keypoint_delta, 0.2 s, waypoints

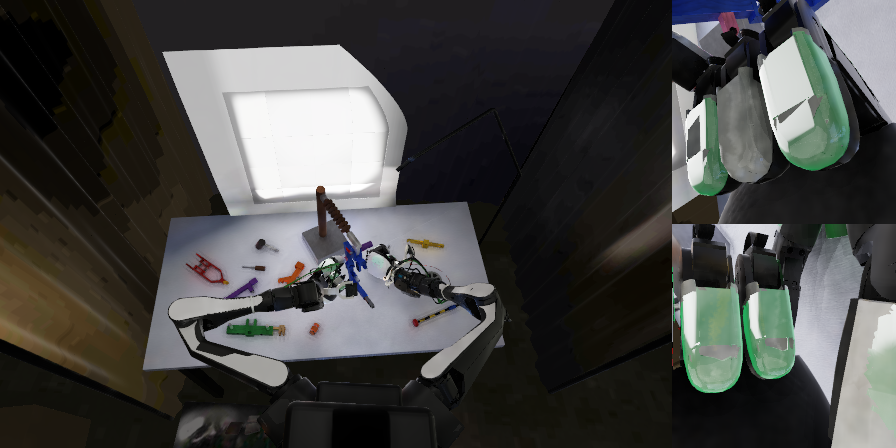R 190 1295 727, 11 94 33, 95 0 -31, 17, tips 45 98 72, 49 55 77, 24 79 11, 36 79 -5, 51 78 -21. L 18 1038 574, 34 -2 94, 1 100 1, 0, tips 22 -88 63, 22 -60 66, 16 -78 7, 32 -76 -5, 50 -74 -17. Camera 1306, 0 83 56, 100 0 0

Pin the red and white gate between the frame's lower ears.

R500485499517500496485500506t500500500i500500500 L501500500498499500499499500t500500500i500500500
